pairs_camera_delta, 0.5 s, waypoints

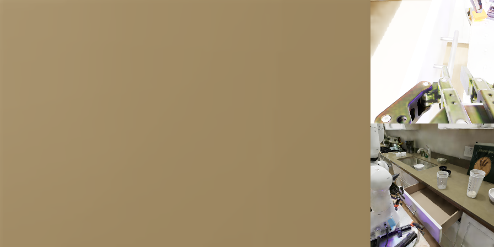R -198 164 1328, 64 75 -17, -68 46 -56, 22. Camera 882, 0 -90 -44

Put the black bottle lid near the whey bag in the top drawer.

position x=+60 y=-102 z=+27 rotation rx=+11.0 ry=+8.1 rz=+9.0 grip=+5
